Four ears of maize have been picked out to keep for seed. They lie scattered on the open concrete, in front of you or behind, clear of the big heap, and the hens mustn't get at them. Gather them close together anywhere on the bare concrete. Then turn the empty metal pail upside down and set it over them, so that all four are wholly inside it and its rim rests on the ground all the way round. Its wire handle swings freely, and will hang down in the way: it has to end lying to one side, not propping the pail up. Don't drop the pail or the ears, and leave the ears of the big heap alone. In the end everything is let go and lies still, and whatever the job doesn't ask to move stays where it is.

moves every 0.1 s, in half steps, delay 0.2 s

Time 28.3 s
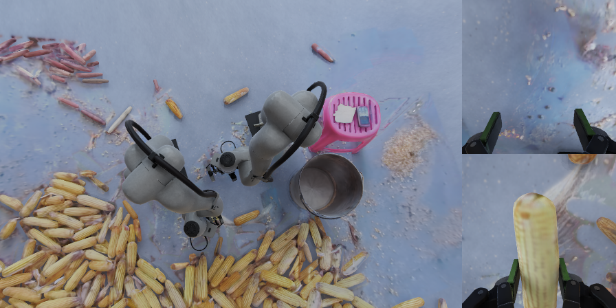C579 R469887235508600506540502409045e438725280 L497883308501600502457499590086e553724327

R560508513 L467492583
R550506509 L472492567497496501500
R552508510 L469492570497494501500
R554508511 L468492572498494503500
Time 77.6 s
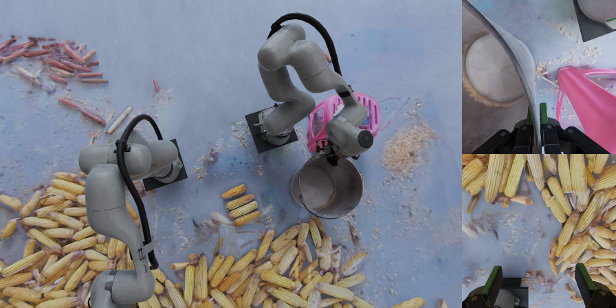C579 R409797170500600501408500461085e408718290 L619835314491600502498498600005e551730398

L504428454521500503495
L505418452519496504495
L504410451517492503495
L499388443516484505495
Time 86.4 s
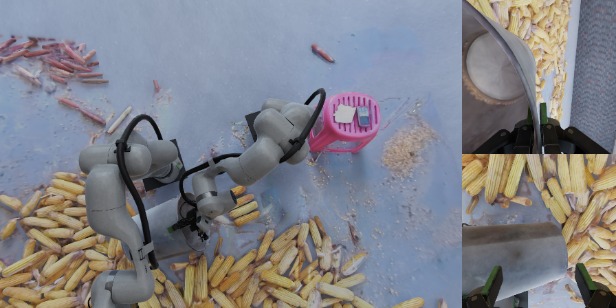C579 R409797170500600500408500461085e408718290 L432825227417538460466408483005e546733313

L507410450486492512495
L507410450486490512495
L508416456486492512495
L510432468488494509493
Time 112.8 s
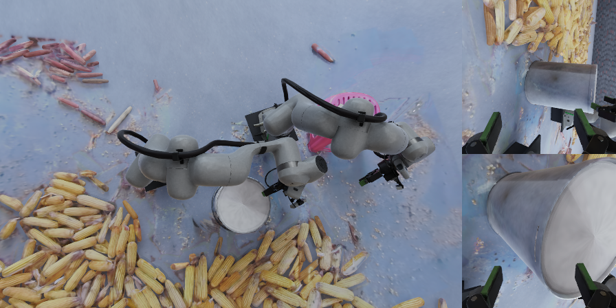C579 R545819271458588478422453459086e457733287 L657838280426547452458412479086e611739322

R433432464501500491500
R430444465501500491500
R432456469500498493500
R434464470500500493500
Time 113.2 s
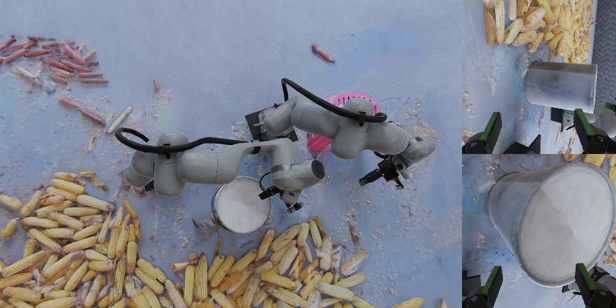C579 R539809267463591482419459458086e449727290 L657838280426547452458412479086e611739322

R440466468500500493500
R445470472498500492500
R456476476499500495500
R460480478
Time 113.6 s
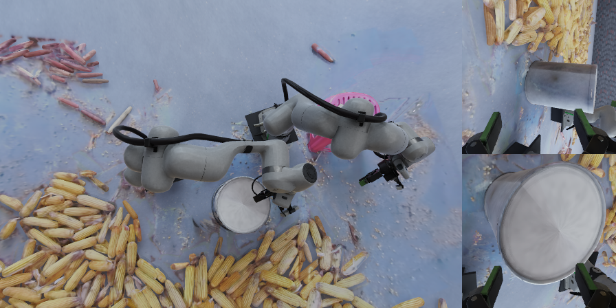C579 R534804265466592484418462457086e442723293 L657838280426547452458412479086e611739322

R465482481498500496500
R467482480
R467482480499500495500
R466480479
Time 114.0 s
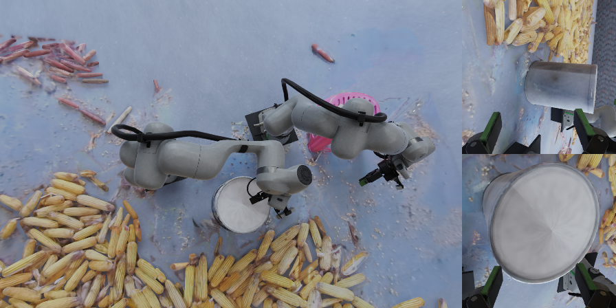C579 R531803264467593484417463457086e437721295 L657838280426547452458412479086e611739322

R466480479
R471482483
R476486486
R479490488
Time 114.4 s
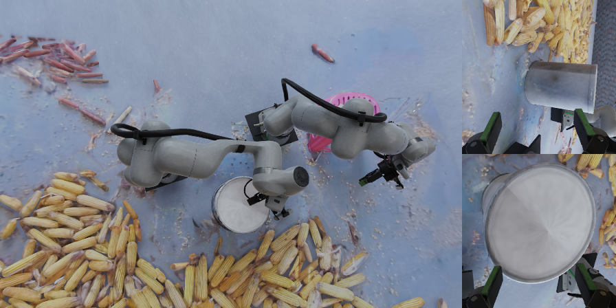C579 R528801262468593484417464457086e435721297 L657838280425547452458412479086e611739322

R481492489
R482492487
R485492491
R490494494
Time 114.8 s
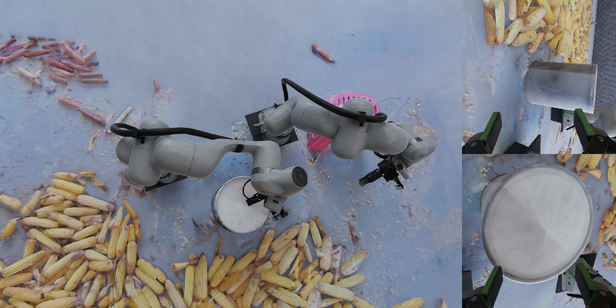C579 R527801262468593484417464457086e434720297 L657838280425547452458412479086e611739322

R494496499
hold
hold
hold
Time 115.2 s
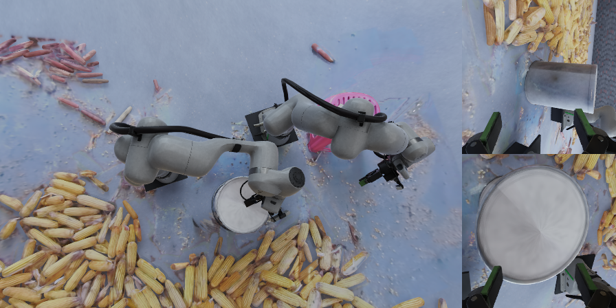C579 R526800261469594483417465457086e432720298 L657838280425547452458412479086e611739322

R503502499
R504502500
R504502500
R504502500
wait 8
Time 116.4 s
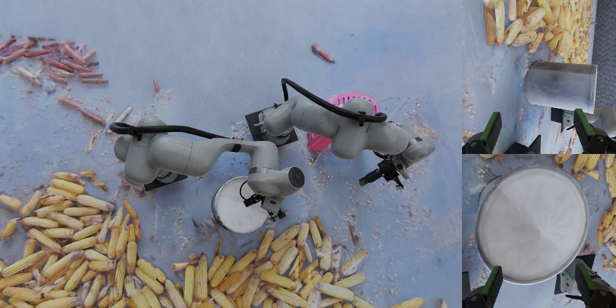C579 R526800261469594483417465457086e432720299 L657838280426547452458412479086e611739322

R503496499
R503496499
hold
hold
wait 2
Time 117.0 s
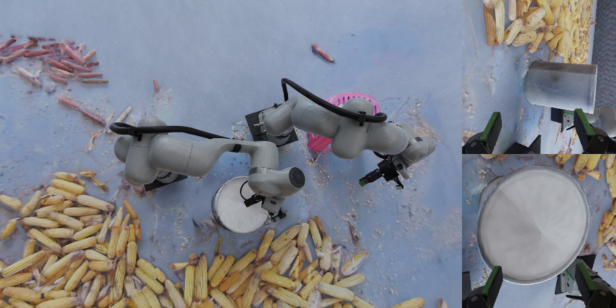C579 R526800261469594483417465457086e432720298 L657838280426547452458412479086e611739322

hold
hold
hold
hold
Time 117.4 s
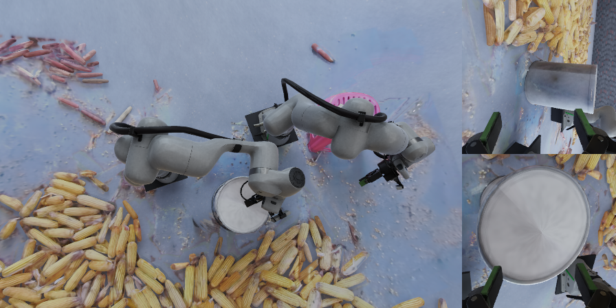C579 R526800261469594483417465457086e432720298 L657838280426547452458412479086e611739322

hold
hold
hold
hold
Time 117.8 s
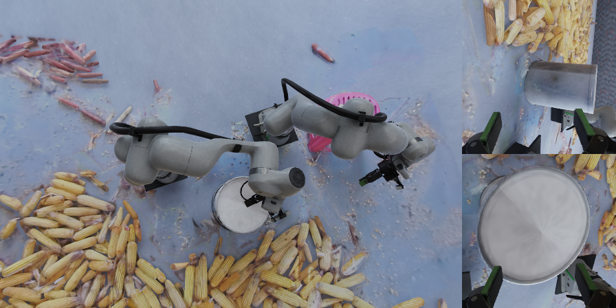C579 R526800261469594483417465457086e432720298 L657838280426547452458412479086e611739322

hold
hold
hold
hold
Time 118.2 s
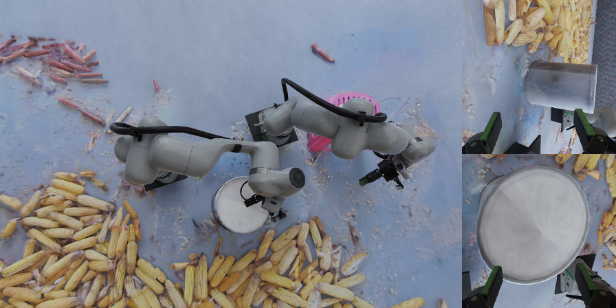C579 R526800261469594483417465457086e432720298 L657838280426547452458412479086e611739322

done
